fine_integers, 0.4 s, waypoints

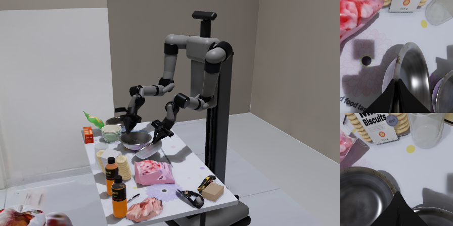R 573 39 134, 51 49 -71, 40 -86 -31, 0. L 509 198 124, 58 -19 -79, 23 -89 38, 5. Base. Camera 1311 1481 828, -54 -77 -34, -82 57 0
57310,3855,13408,-25322,-4040,-8617,0,50939,19766,12439,26677,4931,8156,468,0,0,0

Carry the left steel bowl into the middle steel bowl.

57171,3673,13136,-25386,-4054,-8575,1500,50530,20604,11999,26597,4914,8275,0,0,0,1
